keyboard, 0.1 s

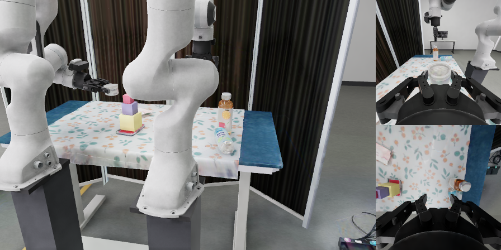R 56 268 1214, 0 100 0, 98 0 -20, 66. L -344 323 1261, 96 23 -18, -18 0 -98, 61. Camera 519, 0 37 93, 100 0 0

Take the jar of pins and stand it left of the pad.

R> d15 f2 s1 L> a7 f13 w1 x40
